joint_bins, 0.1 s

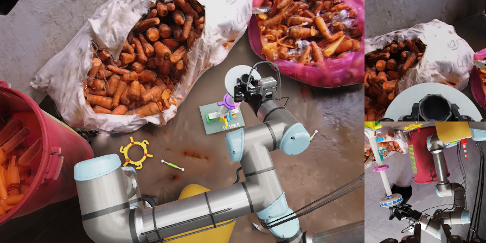R joints -147 -132 -68 -176 126 -175, 246 -634 315, 7 97 22, -97 2 23, 28. L joints 16 -85 80 -86 -38 -267, 473 -120 464, 76 20 -61, 24 -97 -2, 38. Camera 139 92 1265, 24 0 -97, 0 -100 0

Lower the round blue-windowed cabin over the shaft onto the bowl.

128 128 128 128 128 128 81 128 128 129 127 128 128 0
